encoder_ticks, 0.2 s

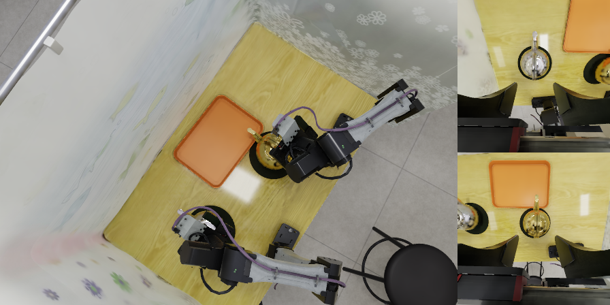R joints 63 71 77 -81 37 65, 168 -71 238, 63 -8 -77, -12 -99 1, 86. L joints 18 69 73 -67 12 22, 241 286 221, 48 -6 -87, -11 -99 0, 86. Camera 239 169 1315, 7 -13 -99, -87 -49 0
2763,2855,2924,1131,2466,2782,86,2255,2834,2882,1282,2183,2294,86

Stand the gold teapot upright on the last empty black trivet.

done
